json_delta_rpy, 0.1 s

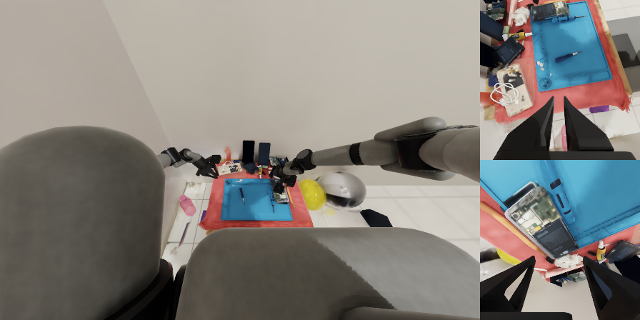R 500 -156 70, 22 2 -98, 46 88 12, 81. L 501 184 115, -11 -60 -79, -98 19 -1, 16. Base. Camera 64 61 667, 71 0 -71, 0 -100 0

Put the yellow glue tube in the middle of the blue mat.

{"right": {"position": {"x": 1.0, "y": -0.3, "z": 0.4}, "rotation": {"roll": 2.0, "pitch": -0.1, "yaw": -9.8}, "grip": 0.92}}
